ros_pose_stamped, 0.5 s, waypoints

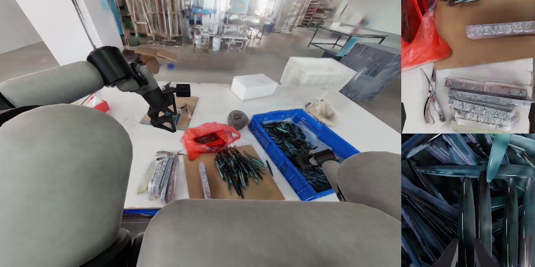R 477 -509 39, 43 -12 -89, 27 -93 26, 11. L 429 149 356, 4 -42 -91, -100 -10 0, 89. Base. Camera 65 62 676, 69 -2 -72, 1 -100 4
right_pose: {position: {x: 0.4772, y: -0.5088, z: 0.0391}, orientation: {x: 0.959, y: 0.165, z: 0.209, w: 0.100}}
right_gripper: {position: 0.0112}
left_pose: {position: {x: 0.4288, y: 0.1495, z: 0.3563}, orientation: {x: 0.723, y: -0.656, z: 0.160, w: 0.144}}
left_gripper: {position: 0.0889}
base: {forward: 0.0000, left: 0.0000, turn_left: 0.000}

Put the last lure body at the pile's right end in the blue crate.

right_pose: {position: {x: 0.4782, y: -0.5090, z: 0.0395}, orientation: {x: 0.958, y: 0.165, z: 0.210, w: 0.102}}
right_gripper: {position: 0.0286}
left_pose: {position: {x: 0.4287, y: 0.1495, z: 0.3561}, orientation: {x: 0.723, y: -0.656, z: 0.159, w: 0.145}}
left_gripper: {position: 0.0896}
